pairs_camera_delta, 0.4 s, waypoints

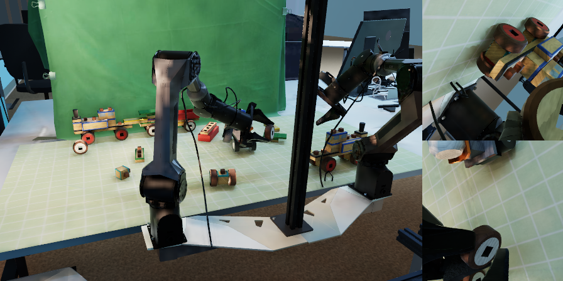R 316 -85 1083, -59 61 54, 78 60 18, 74. L 176 -28 1089, 89 35 30, 25 -91 32, 51. Camera 499, 0 -93 -36

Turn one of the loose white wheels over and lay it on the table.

R: position x=+0 y=+0 z=+2 rotation rx=+0.3 ry=+0.2 rz=+0.2 grip=-1 | L: position x=+5 y=-7 z=-6 rotation rx=+0.8 ry=+1.6 rz=-1.3 grip=-12
